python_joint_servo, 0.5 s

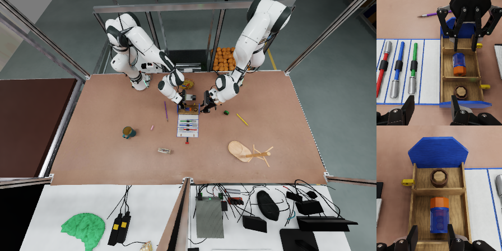R joints 62 21 -1 -129 73 166 -97, 309 -14 64, 1 48 -88, 100 -3 -1, 44. L joints -35 4 -5 -140 -65 152 108, 386 136 153, -2 -57 -82, -100 4 0, 52. Camera 859 38 1039, -33 -2 -94, 0 100 -2
right.servo_j([1.077, 0.365, -0.020, -2.257, 1.279, 2.901, -1.693])
right.gripper.move(0.044)
left.servo_j([-0.606, 0.072, -0.093, -2.441, -1.128, 2.644, 1.887])
left.gripper.move(0.052)

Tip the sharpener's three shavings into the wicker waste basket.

right.servo_j([1.065, 0.489, 0.003, -2.154, 1.328, 2.933, -1.734])
left.gripper.move(0.053)
